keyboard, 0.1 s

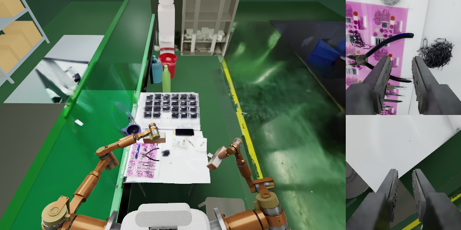R 275 1110 475, -21 96 17, 63 0 78, 12. L -121 1120 619, 0 100 9, 100 0 5, 18. Camera 1234, 1 78 63, 100 -1 0

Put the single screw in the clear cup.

R> x1 L> d18 f1 s20 k1 e1 x1
